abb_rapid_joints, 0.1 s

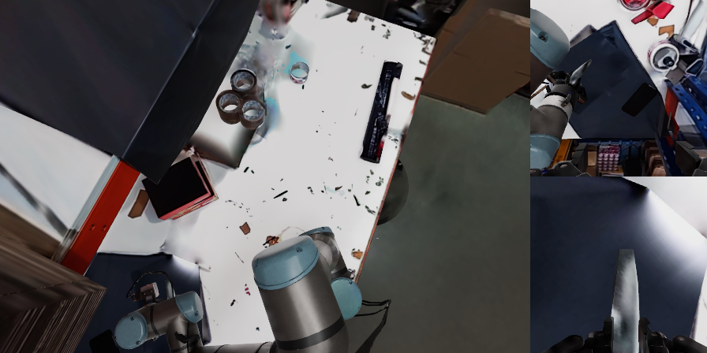R joints -47 -108 -115 -47 90 -90, 474 73 46, 0 0 -100, -74 -67 0, 30. L joints 71 -126 111 -103 -81 -16, 379 235 428, 47 0 -88, 1 100 1, 87. Camera 259 -230 1079, 9 -22 -97, -92 -39 0
T_ROB_R: MoveAbsJ [-47.3,-108.3,-114.8,-46.9,90.1,-89.6], vmax, fine, tool0;
T_ROB_R: g_MoveTo 29.6;
T_ROB_L: MoveAbsJ [71.4,-125.5,111.3,-102.7,-81.2,-15.8], vmax, fine, tool0;
T_ROB_L: g_MoveTo 87.2;

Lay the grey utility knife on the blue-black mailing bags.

T_ROB_R: MoveAbsJ [-47.3,-108.6,-114.7,-46.6,90.1,-89.7], vmax, fine, tool0;
T_ROB_R: g_MoveTo 0.0;
